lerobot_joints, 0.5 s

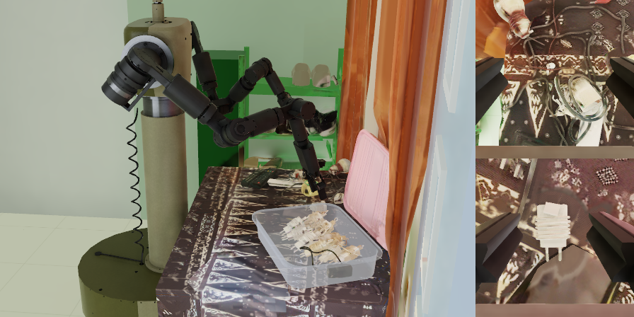R joints -41 95 51 -58 21 81 13, 616 -88 70, 31 13 -94, 39 -92 0, 56. L joints -109 -108 135 -105 22 108 -37, 582 200 167, 51 0 -86, 0 -100 0, 78. Torso joints 48. Base. Camera 491 -1930 864, -8 94 -34, 100 9 0
{"right_j1.pos": -41.4, "right_j2.pos": 94.6, "right_j3.pos": 51.1, "right_j4.pos": -58.3, "right_j5.pos": 21.5, "right_j6.pos": 81.1, "right_j7.pos": 12.8, "right_grip.pos": 72, "left_j1.pos": -109.2, "left_j2.pos": -107.9, "left_j3.pos": 134.8, "left_j4.pos": -105.2, "left_j5.pos": 21.7, "left_j6.pos": 108.2, "left_j7.pos": -36.8, "left_grip.pos": 100, "t1.pos": 48.1, "forward.pos": 0.0, "left.pos": 0.0, "turn_left.pos": 0.0}

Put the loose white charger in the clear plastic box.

{"right_j1.pos": -43.9, "right_j2.pos": 95.3, "right_j3.pos": 51.1, "right_j4.pos": -52.1, "right_j5.pos": 20.5, "right_j6.pos": 73.3, "right_j7.pos": 10.5, "right_grip.pos": 75, "left_j1.pos": -109.2, "left_j2.pos": -107.9, "left_j3.pos": 134.8, "left_j4.pos": -105.2, "left_j5.pos": 21.7, "left_j6.pos": 108.2, "left_j7.pos": -36.8, "left_grip.pos": 100, "t1.pos": 48.1, "forward.pos": 0.0, "left.pos": 0.0, "turn_left.pos": 0.0}
